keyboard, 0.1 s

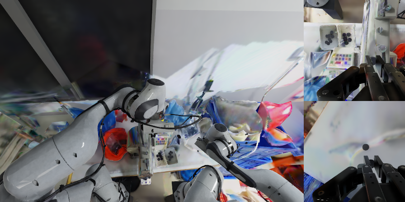R 440 983 355, 0 100 1, -71 0 70, 14. L 27 638 298, 0 98 -18, -99 -3 -13, 14. Camera 1065, 3 76 65, 100 -3 0

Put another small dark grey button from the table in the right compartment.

R> a1 f3 s1 x14 L> d27 f4 w1 i1 x14
